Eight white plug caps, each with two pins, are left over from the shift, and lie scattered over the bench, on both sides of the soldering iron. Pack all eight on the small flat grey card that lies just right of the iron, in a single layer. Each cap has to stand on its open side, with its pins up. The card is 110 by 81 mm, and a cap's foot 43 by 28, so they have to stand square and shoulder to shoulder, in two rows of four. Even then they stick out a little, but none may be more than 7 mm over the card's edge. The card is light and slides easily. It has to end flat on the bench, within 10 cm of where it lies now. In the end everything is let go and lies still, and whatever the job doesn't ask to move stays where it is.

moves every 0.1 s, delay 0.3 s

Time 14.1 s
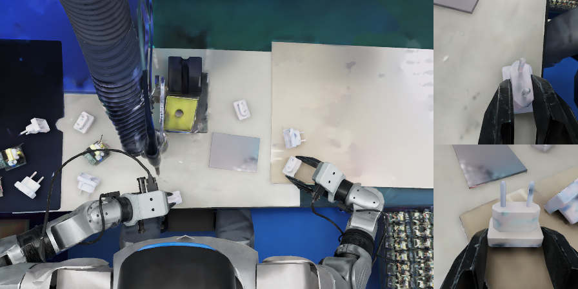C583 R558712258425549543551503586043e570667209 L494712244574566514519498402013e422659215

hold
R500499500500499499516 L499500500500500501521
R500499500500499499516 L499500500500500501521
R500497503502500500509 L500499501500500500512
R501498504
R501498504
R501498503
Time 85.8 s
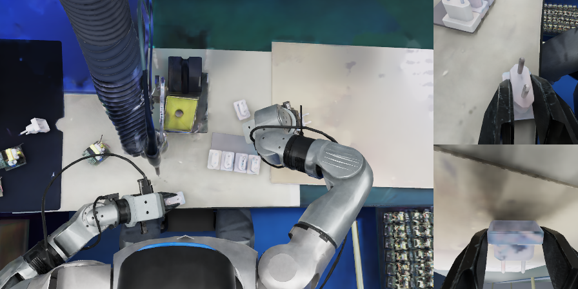C583 R562711283549586514476498597043e562644254 L497710244584552516520498402013e427665204

R496506494497498501500
R496506495497498501500
R497506495497498501500
R497506495497498501500
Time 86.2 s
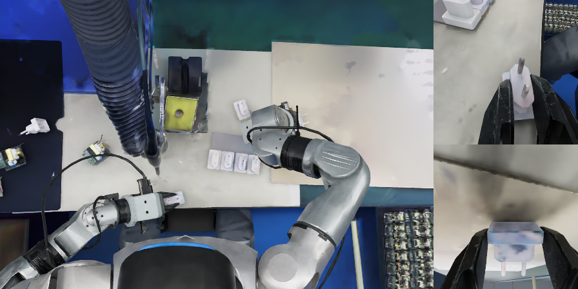C583 R561711283550586514477498597043e562645255 L496711244584552516520498402013e427666204

R497505495498498501500
R497505495
R497505495
R498505495
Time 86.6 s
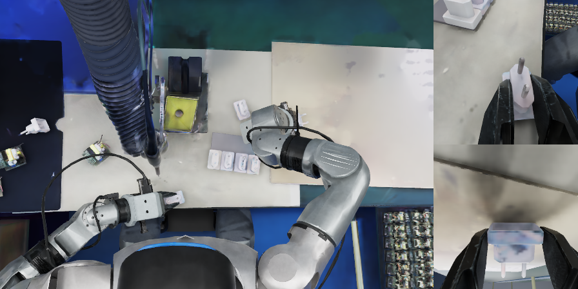C583 R561711283549586514476498597043e562645255 L496711244584552516520499402013e427666204

R498505495
R498505495497499500514
R498505495
R502503496498501500495
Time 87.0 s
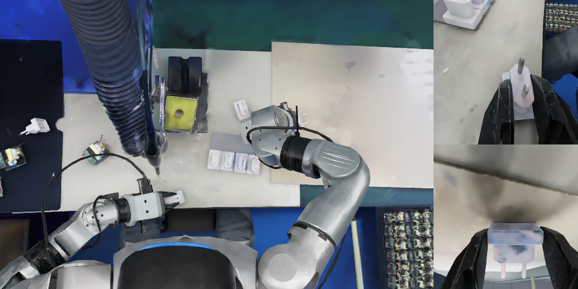C583 R561711283549586514476498597043e561645255 L496711244584552516520499402013e427666204

R504500498500502499495
R503500499500501499495
R502500499500501499495
R501500499500500500495
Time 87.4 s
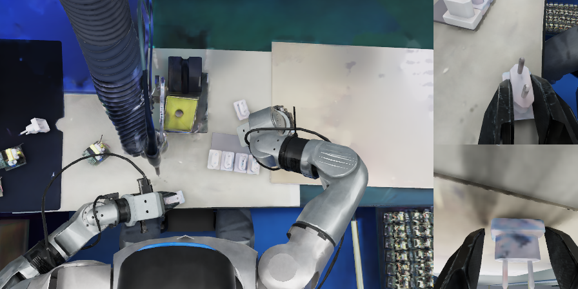C583 R559713282548587513473500596049e561645255 L496711244584552516520499402013e427666204

hold
hold
hold
hold
